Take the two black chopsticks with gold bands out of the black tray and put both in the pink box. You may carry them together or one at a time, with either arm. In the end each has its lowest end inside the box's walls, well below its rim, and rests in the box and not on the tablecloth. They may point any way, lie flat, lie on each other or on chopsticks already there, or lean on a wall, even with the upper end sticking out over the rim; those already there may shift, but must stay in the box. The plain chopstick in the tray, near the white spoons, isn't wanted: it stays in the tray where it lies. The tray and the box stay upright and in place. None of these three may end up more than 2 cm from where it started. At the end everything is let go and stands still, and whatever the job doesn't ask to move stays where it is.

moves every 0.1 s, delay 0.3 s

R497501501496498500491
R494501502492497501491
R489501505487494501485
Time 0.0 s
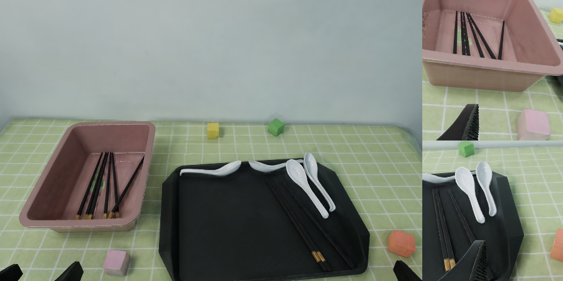C543 R583599288499534594600499501100 L443598286517538591597476492100

R486501507483493501490
R482504510481491500485
R480506512479491500490
R478510513479491499485
R477511514479491498490
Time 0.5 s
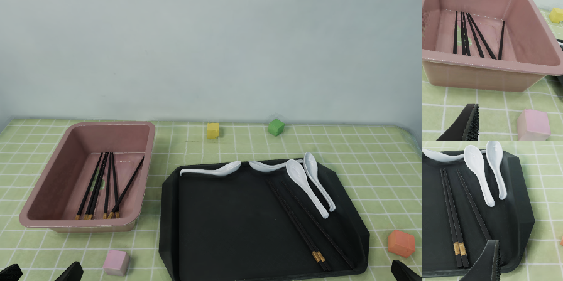C543 R579601290494549587600500508080 L443598286517538591597476492100

R475516515479492497486
R475519515479492495490
R475523514479492494485
R476524512481492493490
R483518508487494495495
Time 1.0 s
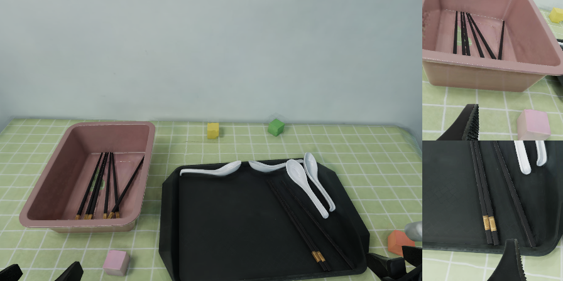C543 R570606295484573566598503520056 L443598286517538591597476492100

R486517505489495495490
R488516504490495495490
R488515504491496496495
R490514503492496496500
R492512502494497497500
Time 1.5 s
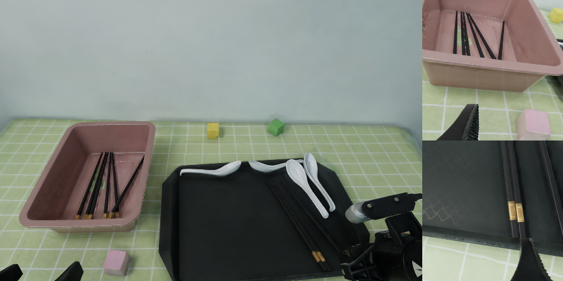C543 R562614299485588546596502528037 L443598286517538591597476492100

R493510501495498497500
R494508501495498498500
R496505501497498498500
R497505500497498498500
R496507500496498498500
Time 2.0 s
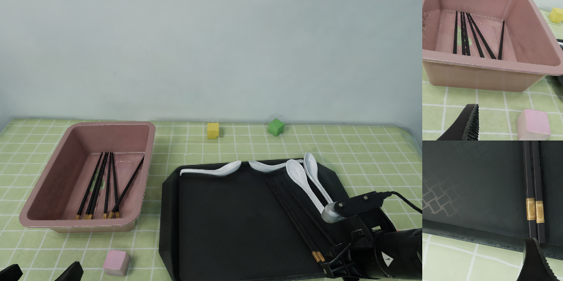C543 R558620300487592536595501532035 L443598286517538591597476492100

R496507500496498498500
R497505500497499498500
R498502499
hold
hold
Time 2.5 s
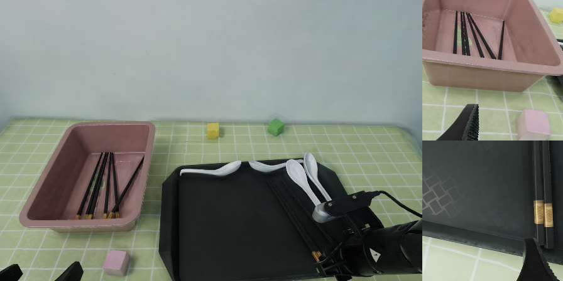C543 R557622300488594533594500534035 L443598286517538591597476492100

hold
hold
R500504505
R498508510
R497513514
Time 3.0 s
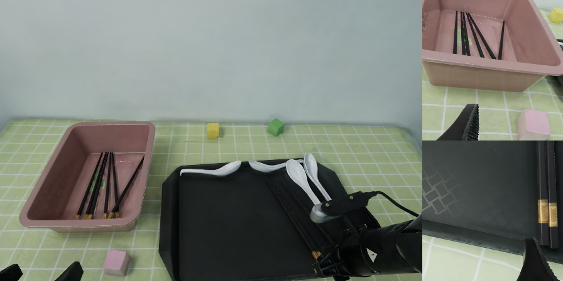C543 R556622300488594532594500533035 L443598286517538591597476492100

R496516517502499501500
R497516516503499501500
R497516514503498501500
R498514510503499501500
R499512508
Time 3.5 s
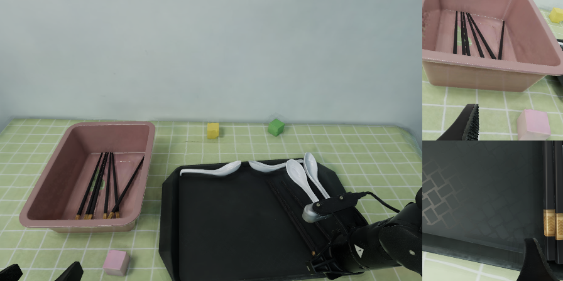C543 R555627302490595529594500534035 L443598286517538591597476492100

R500509505
R502508502
R502505500500500501495
R502503500500500501495
R502502500500500500492
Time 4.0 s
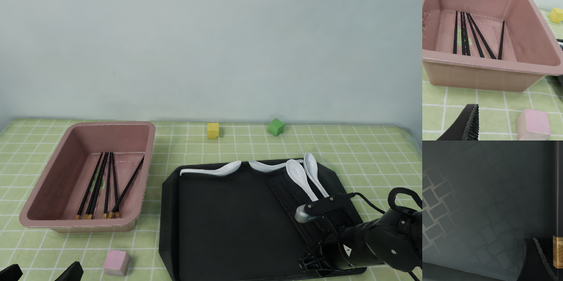C543 R554632306489594531593499535035 L443598286517538591597476492100

R502502500500501500492
R502502499500502500492
R502502499500501500492
R502502499500500500492
R502502498500499500492
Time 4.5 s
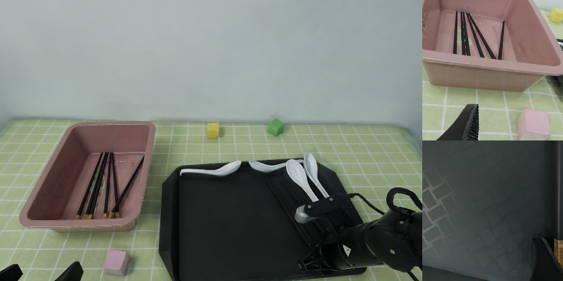C543 R554633306488594531594500535023 L443598286517538591597476492100

R502502498500499500494
R502502497499500500494
R502502497499501499495
R502502497499501499495
R502496499499501500506
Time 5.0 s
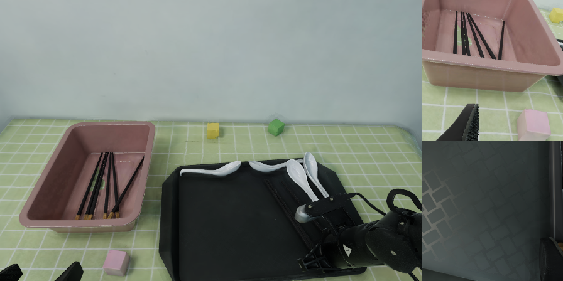C543 R554633307488594533593500536014 L443598286517538591597476492100

R500490500
R496474502
R489459505
R474447510
R460442512
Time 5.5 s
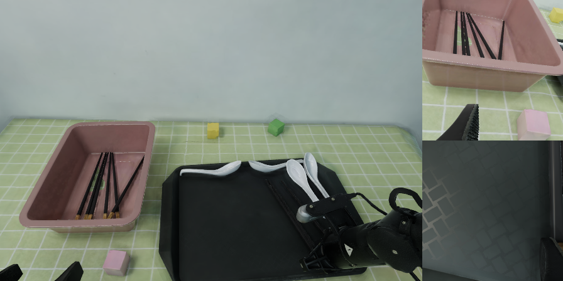C543 R555632306488594532594500535014 L443598286517538591597476492100

R453447512
R453454510
R469469507
R483482505
R493490504
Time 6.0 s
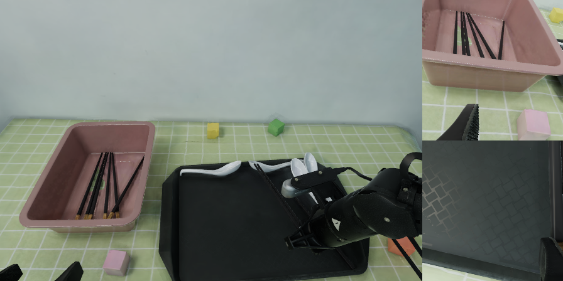C543 R542614309489595530594500535014 L443598286517538591597476492100

R495491504
R494490505
R494490505
R495492504
R497495502
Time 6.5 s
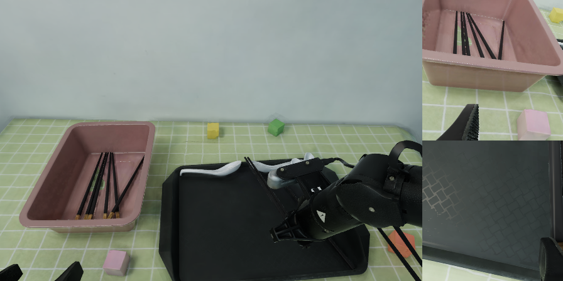C543 R539612309489595530594500535014 L443598286517538591597476492100

R499496501
R499498500
R500498500
hold
hold
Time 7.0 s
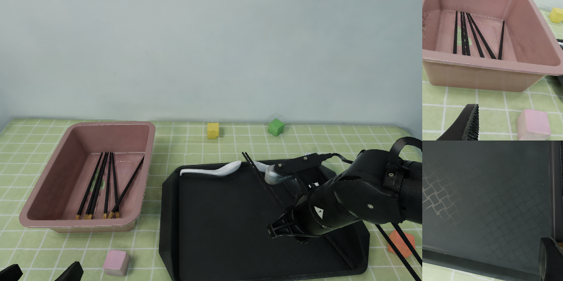C543 R538610310489594531594500535014 L443598286517538591597476492100

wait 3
R492498500499500501500
R484497500498500502500
R472494501497500506500
R463494500495501509500
R458492498494501512500
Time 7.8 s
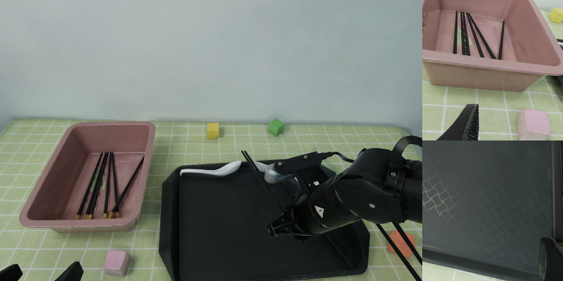C543 R537609310488594532594500535014 L443598286517538591597476492100

R455491498493501513500
R455491498493500514500
R454491498492499515500
R454491497492499516500
R453490498492499517500
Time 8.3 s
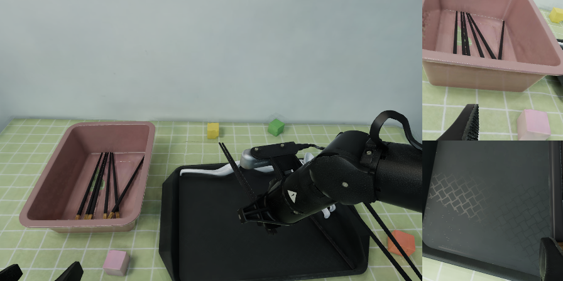C543 R523604311476593528593514534014 L443598286517538591597476492100

R452490498492499518500
R451490500492499519500
R451490501491500519500
R450490502491501518500
R451491502488501516500
